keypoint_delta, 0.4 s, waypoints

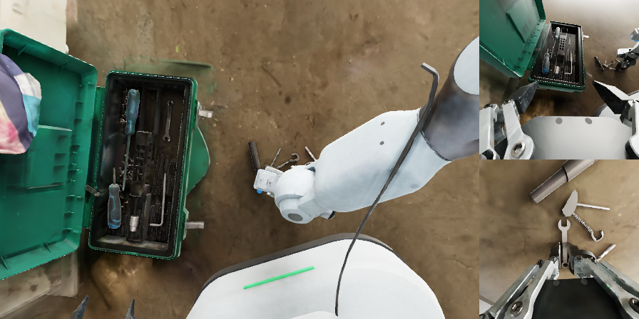R 28 837 -74, -1 100 0, 27 0 96, 16. L -353 555 -295, 0 64 76, 100 0 1, 101. Camera 849, -15 99 -2, 99 15 0

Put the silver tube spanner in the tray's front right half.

R501501501505499516496499485 L500500500
